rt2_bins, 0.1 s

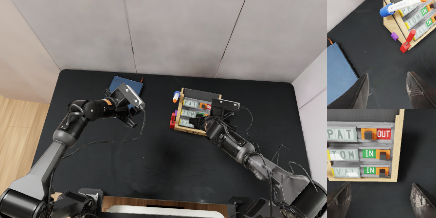R 311 -148 204, 49 -8 -87, -15 -99 1, 68. L 326 138 272, 44 -47 -77, -73 -68 0, 43. Camera -15 18 1012, 41 2 -91, 5 -100 1

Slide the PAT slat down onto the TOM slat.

1 128 128 128 128 128 128 80 128 128 128 128 128 128 143
